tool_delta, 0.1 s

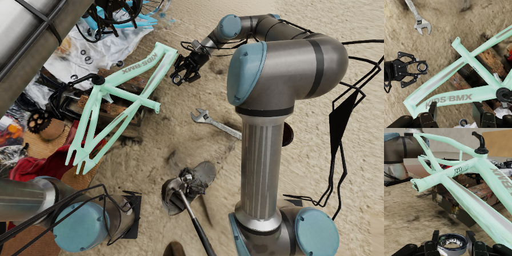R -82 699 471, -74 37 -56, -60 0 80, 43. L -202 411 455, 0 100 0, -85 0 -52, 55. Camera 762, -1 94 33, 100 1 0

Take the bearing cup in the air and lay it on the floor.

R475495497499494501459 L500500500500500500500
